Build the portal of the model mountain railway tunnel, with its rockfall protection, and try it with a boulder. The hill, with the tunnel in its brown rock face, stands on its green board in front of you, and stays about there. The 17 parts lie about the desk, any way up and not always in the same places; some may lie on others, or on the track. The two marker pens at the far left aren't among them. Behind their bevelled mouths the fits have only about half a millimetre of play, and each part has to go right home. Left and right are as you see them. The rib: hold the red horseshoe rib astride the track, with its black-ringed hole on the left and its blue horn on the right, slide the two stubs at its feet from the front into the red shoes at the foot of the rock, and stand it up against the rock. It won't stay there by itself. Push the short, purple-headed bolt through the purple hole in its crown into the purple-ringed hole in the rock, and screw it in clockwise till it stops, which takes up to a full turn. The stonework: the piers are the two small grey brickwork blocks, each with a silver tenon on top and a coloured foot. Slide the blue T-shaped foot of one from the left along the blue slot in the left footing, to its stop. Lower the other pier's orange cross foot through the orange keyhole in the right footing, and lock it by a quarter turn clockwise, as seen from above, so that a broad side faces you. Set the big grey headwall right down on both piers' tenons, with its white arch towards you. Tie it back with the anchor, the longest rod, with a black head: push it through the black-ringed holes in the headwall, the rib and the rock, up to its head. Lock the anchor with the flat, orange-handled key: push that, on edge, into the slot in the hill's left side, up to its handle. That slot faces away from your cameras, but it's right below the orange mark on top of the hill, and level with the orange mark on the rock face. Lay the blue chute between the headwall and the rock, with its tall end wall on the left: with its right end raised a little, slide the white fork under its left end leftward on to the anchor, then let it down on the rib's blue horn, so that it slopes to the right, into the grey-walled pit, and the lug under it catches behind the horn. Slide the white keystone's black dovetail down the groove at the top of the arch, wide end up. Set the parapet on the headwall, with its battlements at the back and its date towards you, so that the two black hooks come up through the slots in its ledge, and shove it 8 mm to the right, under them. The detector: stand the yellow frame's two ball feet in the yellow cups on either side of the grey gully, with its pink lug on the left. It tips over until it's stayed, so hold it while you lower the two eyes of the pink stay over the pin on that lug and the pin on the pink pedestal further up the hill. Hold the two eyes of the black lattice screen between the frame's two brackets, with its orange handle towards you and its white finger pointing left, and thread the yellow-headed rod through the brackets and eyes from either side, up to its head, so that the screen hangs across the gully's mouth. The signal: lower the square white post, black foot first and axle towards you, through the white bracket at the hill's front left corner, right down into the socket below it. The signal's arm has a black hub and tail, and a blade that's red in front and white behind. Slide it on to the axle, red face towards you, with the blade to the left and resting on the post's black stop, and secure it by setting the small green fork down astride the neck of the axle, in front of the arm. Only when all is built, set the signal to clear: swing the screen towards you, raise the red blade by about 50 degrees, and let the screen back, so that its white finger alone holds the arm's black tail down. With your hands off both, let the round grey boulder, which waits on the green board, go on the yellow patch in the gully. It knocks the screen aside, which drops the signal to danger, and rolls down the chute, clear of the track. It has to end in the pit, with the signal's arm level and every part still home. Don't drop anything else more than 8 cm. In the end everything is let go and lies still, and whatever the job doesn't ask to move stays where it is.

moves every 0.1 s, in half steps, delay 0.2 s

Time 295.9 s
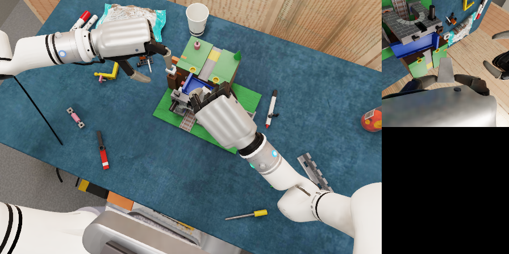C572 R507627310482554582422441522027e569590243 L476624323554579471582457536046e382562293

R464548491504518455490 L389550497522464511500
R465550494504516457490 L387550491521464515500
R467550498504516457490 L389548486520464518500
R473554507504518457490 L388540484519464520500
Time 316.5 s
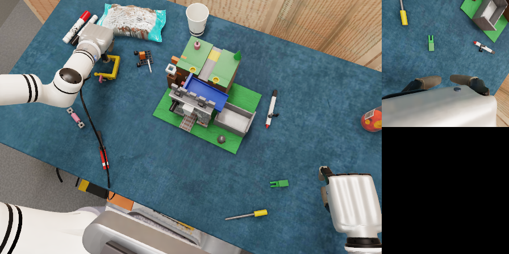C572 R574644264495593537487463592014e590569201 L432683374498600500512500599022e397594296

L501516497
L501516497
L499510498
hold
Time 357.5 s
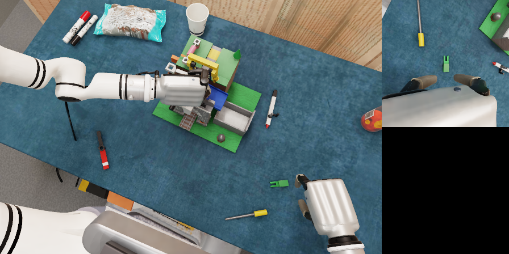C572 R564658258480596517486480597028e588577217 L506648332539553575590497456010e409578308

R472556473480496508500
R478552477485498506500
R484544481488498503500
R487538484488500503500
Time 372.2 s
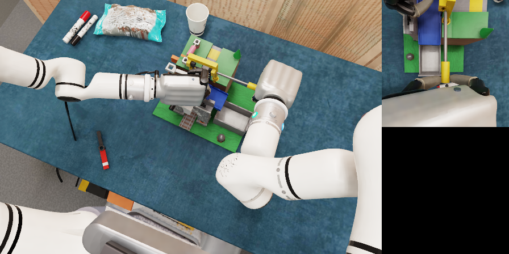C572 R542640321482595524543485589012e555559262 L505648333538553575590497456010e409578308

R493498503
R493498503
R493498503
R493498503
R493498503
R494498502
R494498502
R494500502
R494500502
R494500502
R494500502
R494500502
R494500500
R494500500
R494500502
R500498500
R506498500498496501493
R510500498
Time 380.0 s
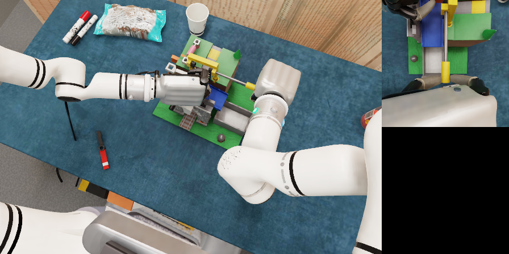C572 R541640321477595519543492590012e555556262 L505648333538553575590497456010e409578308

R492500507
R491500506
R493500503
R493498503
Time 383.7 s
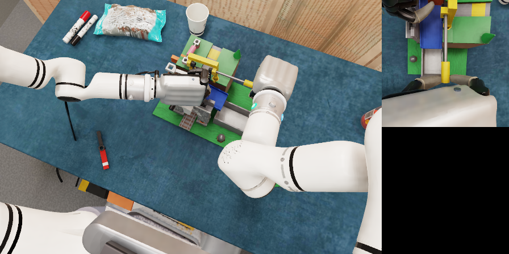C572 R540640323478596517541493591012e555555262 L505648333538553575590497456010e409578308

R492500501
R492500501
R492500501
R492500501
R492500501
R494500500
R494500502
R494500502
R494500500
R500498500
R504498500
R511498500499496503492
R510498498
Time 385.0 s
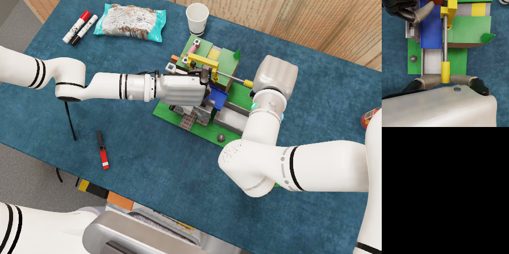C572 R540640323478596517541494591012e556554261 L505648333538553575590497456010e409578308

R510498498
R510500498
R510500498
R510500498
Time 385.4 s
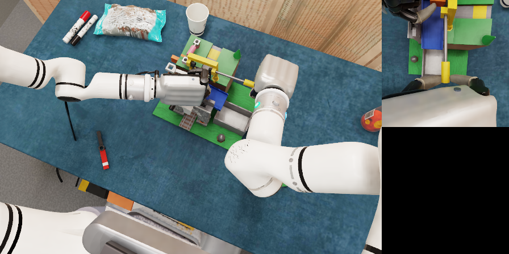C572 R540640323476596516539495592012e557553261 L505648333538553575590497456010e409578308

R510500498
R510500498
R508500499
R504500499
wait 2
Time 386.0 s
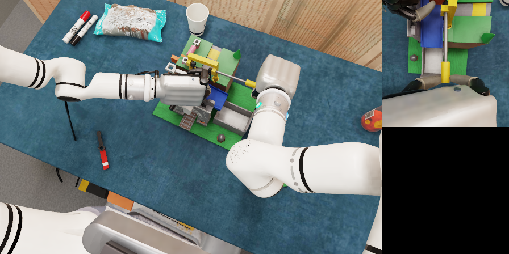C572 R541640323476596516539494592012e557553261 L505648333538553575590497456010e409578308

hold
R495500504
R490500506
R483498507500502500492
R487498505
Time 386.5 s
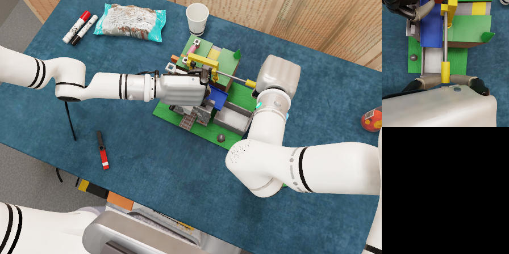C572 R541640323477596516540494592012e557554261 L505648333538553575590497456010e409578308

R491498504
R493498503
R493498503
R491498504
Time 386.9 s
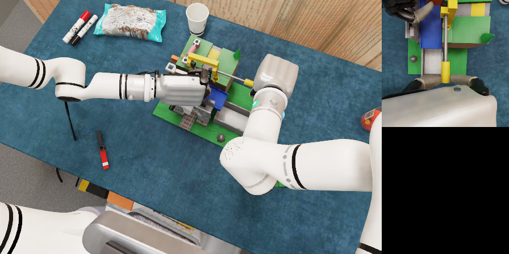C572 R540640324478596516541494591012e556553261 L505648333538553575590497456010e409578308

R491498504
R493498503
R493498503
R493498503
R493498503
R493498503
R493498503
R493498503
R493498503
R493498503
R493498503
R499498503498496501492
R505498502496494501492
R509500501495494504492
R511502500
R510502498
R507502497
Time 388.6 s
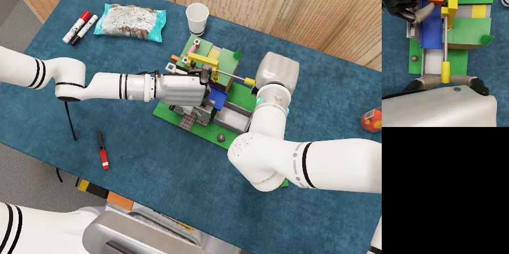C572 R541639324475596513538497593012e557552260 L505648333538553575590497456010e409578308

R507502497
R509502496
R509502496
R507502497
R506502498
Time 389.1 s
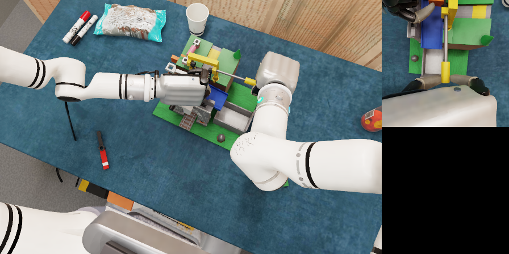C572 R541639324475596513538497593012e558551260 L505648333538553575590497456010e409578308

R504502499
hold
hold
hold
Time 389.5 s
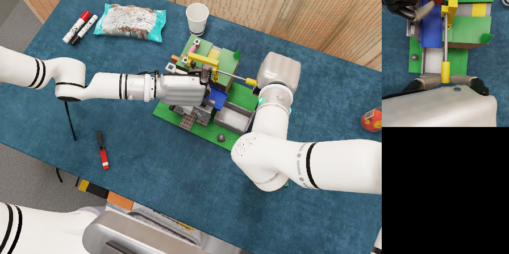C572 R541640324475596513538497593012e558551260 L505648333538553575590497456010e409578308

R496500501
R490500502
R484500504497500499492
R486500503
R492500501
R492498501
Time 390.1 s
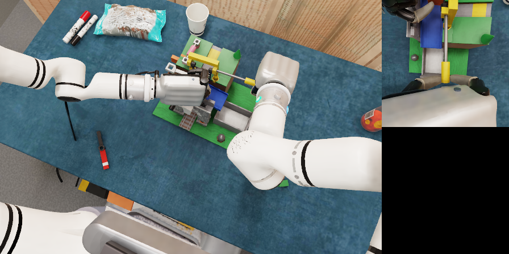C572 R541640324477597512539498592012e557551260 L505648333538553575590497456010e409578308

R492498501
R492500501
R492500501
R493498503
R493498503
R493498503
R494500502
R494500502
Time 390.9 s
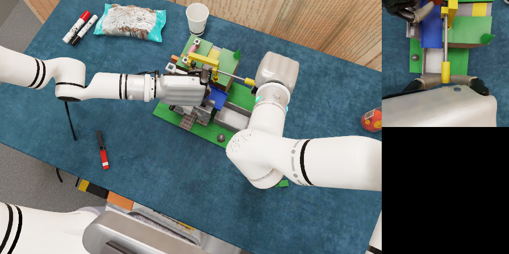C572 R541640324477597512539498592012e557551260 L505648333538553575590497456010e409578308

R494500502
R494500500
R494500500
R494500502
R494500502
R500500500
R506500498499498503492
R510500498
R510500498
R510500498
R508500499
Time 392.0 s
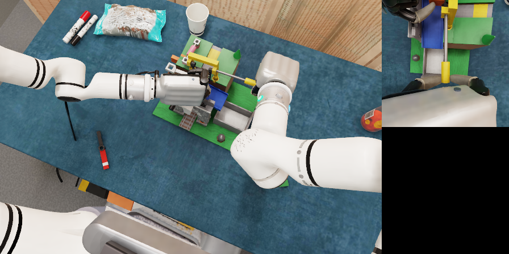C572 R541640324475596511537499593012e558550260 L505648333538553575590497456010e409578308

R508500499
R510500498
R508500499
R506500500
R504500499
hold
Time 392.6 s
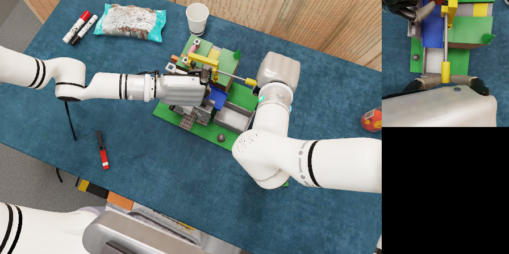C572 R541640324475596511537499593012e558550259 L505648333538553575590497456010e409578308

hold
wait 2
R496500501
R491498504
R483496507504500499492
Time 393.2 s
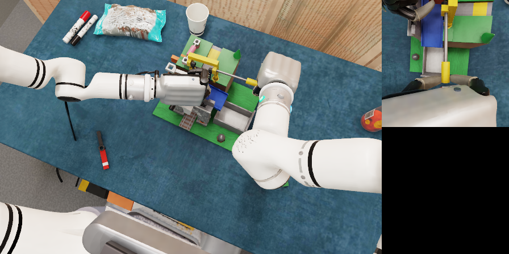C572 R542640324475596511538499592012e558551260 L505648333538553575590497456010e409578308

R486496508
R491498504
R493498503
R493498503
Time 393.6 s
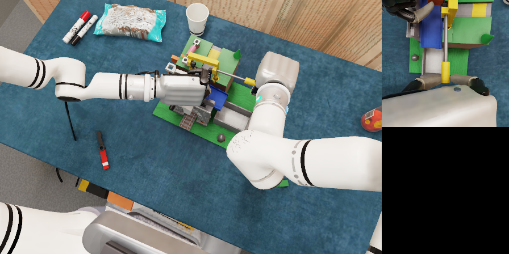C572 R541640324476596512539498592012e557551260 L505648333538553575590497456010e409578308

R493498503
R493498503
R493498503
R493498503
R493498503
R493498503
R494498502
R494498502
R494498502
R494498502
R494498502
R494498502
R494498502
R501498502499498503492
R506500500
R510502498496498501492
R510502498
R509502496
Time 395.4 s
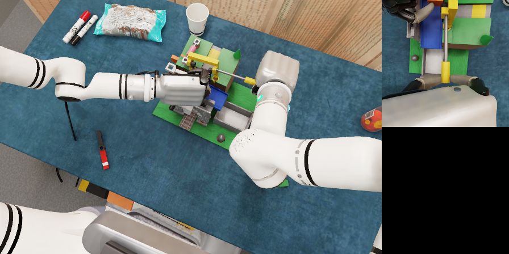C572 R541639325475596511537499593012e558551260 L505648333538553575590497456010e409578308

R509502496
R509502496
R509502496
R509502496
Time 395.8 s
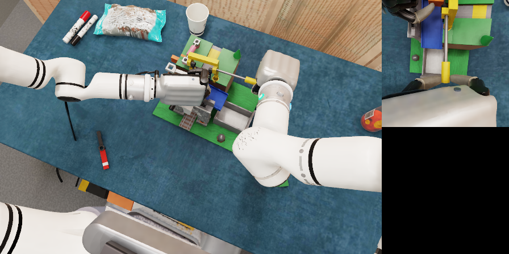C572 R541639325475596510537500593012e558550259 L505648333538553575590497456010e409578308

R509502496
R507502497
R506502498
R504502499
R504502499
hold
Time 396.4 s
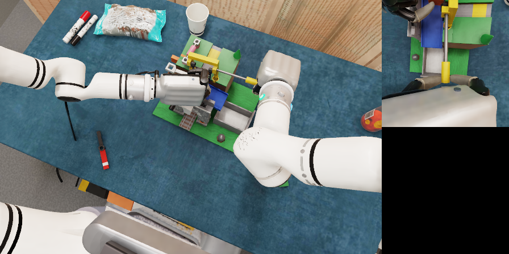C572 R542639325475596510537500593012e558550259 L505648333538553575590497456010e409578308

hold
R494502502
R490502506498500501492
R488502507
R489500504
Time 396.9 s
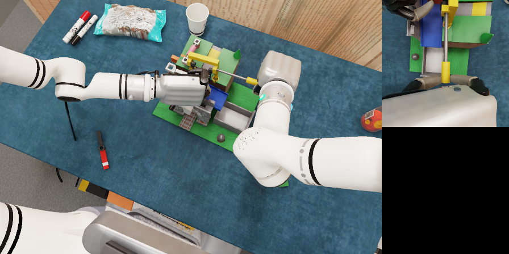C572 R541640325475596510538500593012e558550260 L505648333538553575590497456010e409578308

R493500503
R494500502
R494498502
R494498502
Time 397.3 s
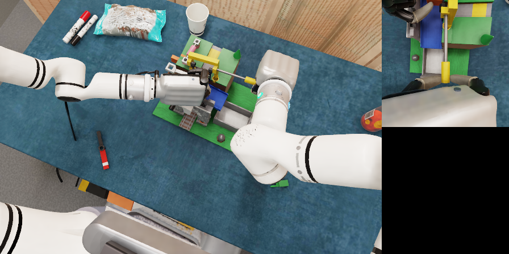C572 R541640325475596510538501593012e557550260 L505648333538553575590497456010e409578308

R494498502
R494498502
R494498502
R494498502
R496500501
R496500501
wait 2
R495498504498498501492
R494496507
R493498505
R495498504
R495498504
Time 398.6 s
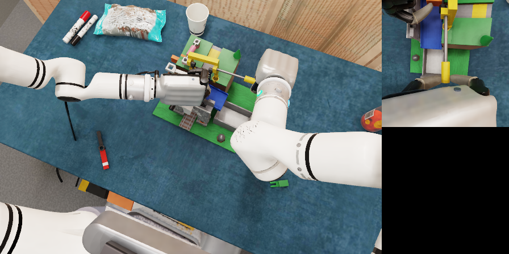C572 R540640326475597508537502593012e557549260 L505648333538553575590497456010e409578308

R494498502
R494498502
R494498502
R494498502
R494498502
R494498502
R494498502
R494498502
R494498502
R494498502
R500496500500498500492
R506496500
R512496497500496500492
R516496496
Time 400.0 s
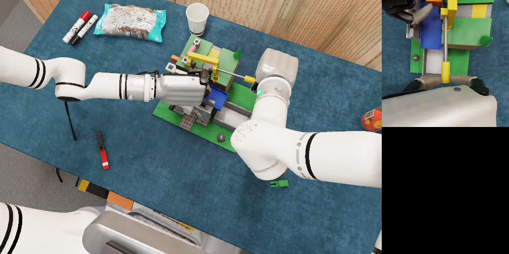C572 R540639326475596508537502593012e557549260 L505648333538553575590497456010e409578308

R514498497
R513502495
R513504495
R511502496
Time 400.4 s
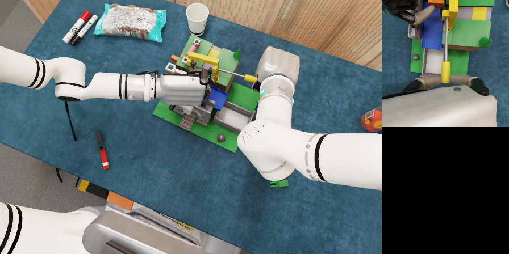C572 R541639326474596508534502594012e559548259 L505648333539553575590497456010e409578308

R511502496
R513504495
R512504497
R508502499
R507502497
R506502498
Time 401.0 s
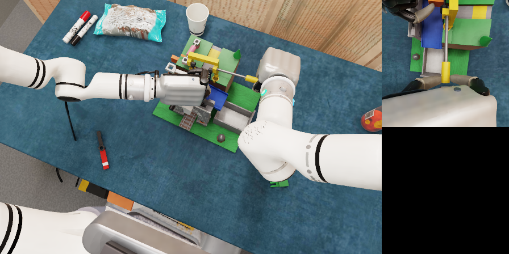C572 R541639326474596508535502594012e559548259 L505648333538553575590497456010e409578308

R504502499
R504502499
R504500499
hold
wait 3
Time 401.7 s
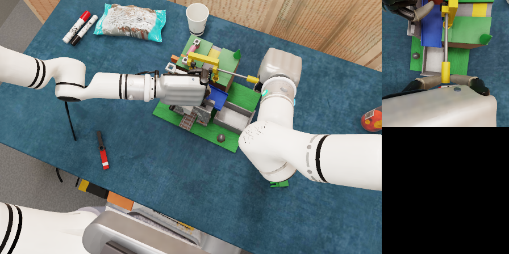C572 R542639325475596508535502594012e559548259 L505648333538553575590497456010e409578308

R494500502
R489502504
R483500507
R483498507
R487498505
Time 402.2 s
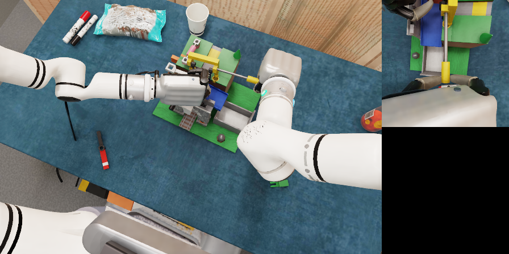C572 R542639326476597508536502593012e558548259 L505648333538553575590497456010e409578308

R491498504
R491498504
R491496504
R491496504
R491498504
R493498503
R494498502
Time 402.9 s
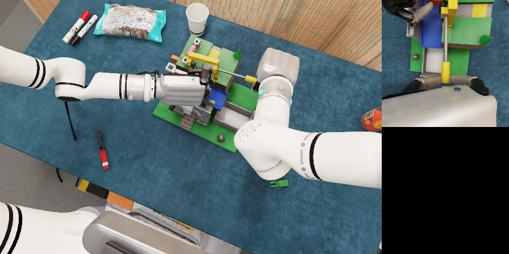C572 R541639326475597508536502593012e557548259 L505648333538553575590497456010e409578308

R496498501
R496498501
R496498501
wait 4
R494500502
R493500505
R493500505
R494500502
R496500501
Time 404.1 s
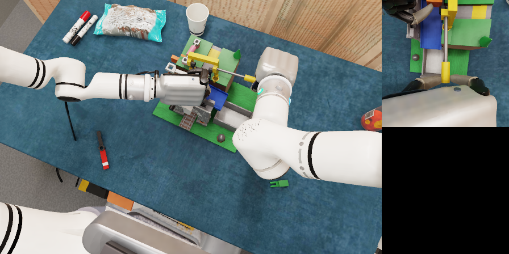C572 R540639326475597508536502593012e557549260 L505648333538554575590497456010e409578308

R496500501
R494500502
R494500502
R496500501
R496500501
R496500501
R496500501
R496500501
R496500501
R496500501
R485500506
R476500510
R466502512
R458502513
R460502512
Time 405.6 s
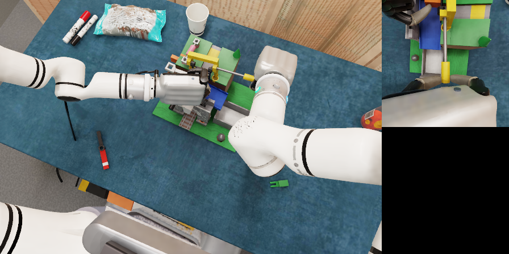C572 R539639328476597508537501593012e555549261 L505648333538553576590497457010e409578308

R461502511 L503500497
R481504506
R490504502
R492504501
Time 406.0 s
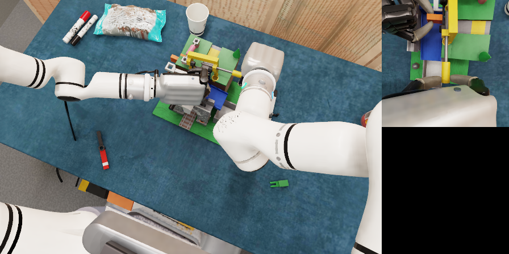C572 R532639330475596508536501593013e551550263 L505648333538553576590497457010e409578308

R490504502
R486504503
R486504503
R492504501
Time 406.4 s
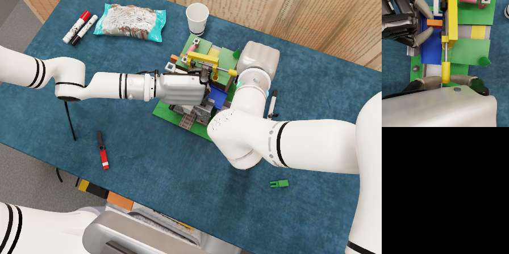C572 R530639331475596508536501593013e550551264 L505648333538553576590497457010e409578308

R497504499
hold
hold
hold
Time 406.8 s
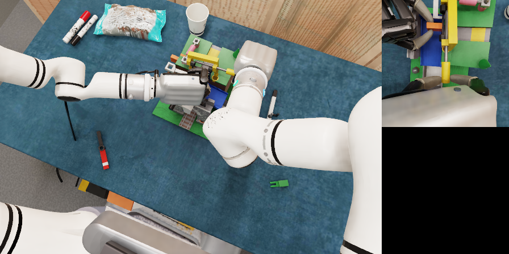C572 R529640331475596508536501593013e549551264 L505648333538553576590497457010e409578308

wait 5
R504502499497496499492
R511500500
R515500500
R513500499
R513500499
R513500499
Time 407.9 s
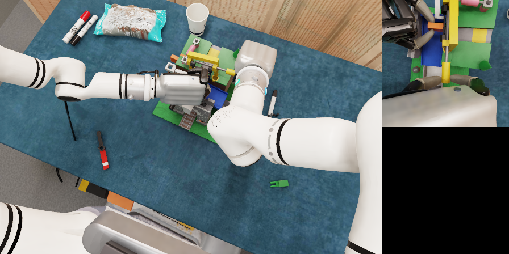C572 R529640331474596506533503594013e550550263 L505648333538553576590497457010e409578308

R513498499
R513498499
R513500499
R511500500
R511500500
R508500499
R506500500
L496500506
L495500509
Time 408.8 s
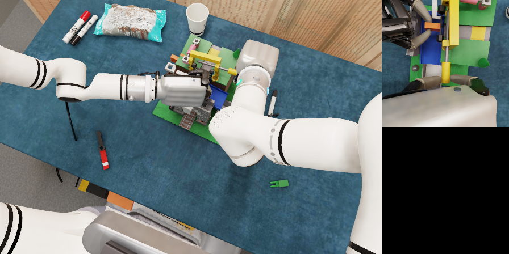C572 R531639331475597507534502594013e550550263 L506648332539554575590497456010e409578308

L495500509
L496500506
L497500503
hold
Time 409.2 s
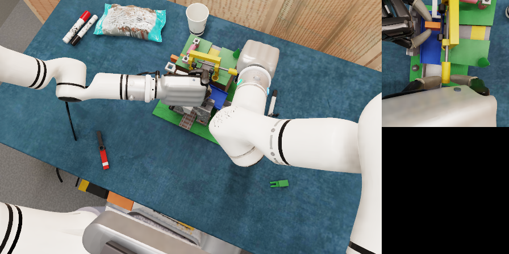C572 R531640331475597507534502594012e550550263 L506648332539553575590497456010e409578308

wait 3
R497502503497498503492
R492504507494498507492
R491504506494500507492
R494502500
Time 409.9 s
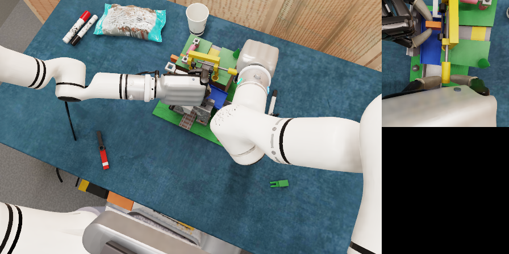C572 R530640332474596505533504594012e550550263 L506648333538553575590497456010e409578308

R496500500
R496500500
R496500500
R496500500
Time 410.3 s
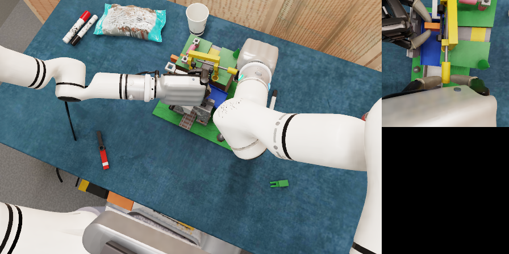C572 R530640332472596504534506594012e551549263 L505648333538553575590497456010e409578308

R496500500
R496500500
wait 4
R502500499498498501492
R509498501496498501492
R517498500496500500492
R520498501
R516498502
R513498501
